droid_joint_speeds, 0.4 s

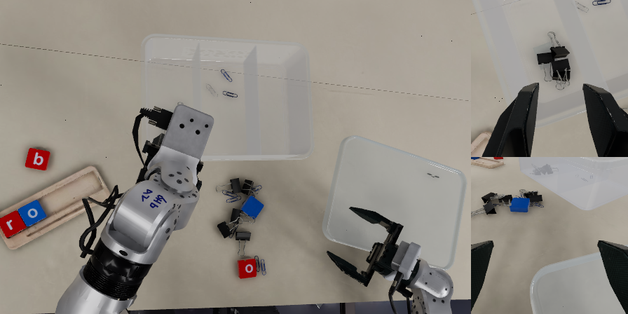R joints -1 -39 -11 -3 28 1 65, 242 -148 56, 51 84 -20, 85 -52 1, 82. L joints -76 54 -37 19 -94 74 31, 377 143 105, 54 -16 -83, -32 -95 -3, 35. Camera 293 208 700, 11 -25 -96, 0 -97 25

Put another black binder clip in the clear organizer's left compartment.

[0.00, 0.00, 0.00, 0.00, 0.00, 0.00, 0.00, 0.00, 0.37, 0.14, 0.04, -1.05, 0.13, 0.20, -0.47, 0.57]
